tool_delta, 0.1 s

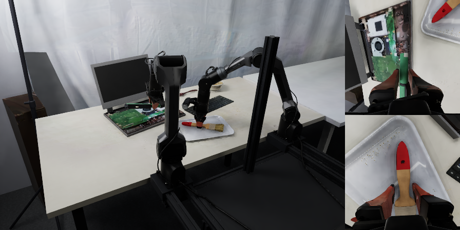R 136 644 1097, -6 100 2, 27 -1 96, 41. L -88 534 1091, -13 93 35, 51 36 -78, 18. Camera 665, 0 48 88, 100 0 0

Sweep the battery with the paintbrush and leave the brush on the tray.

R496498499501498500501 L500500500500500500482
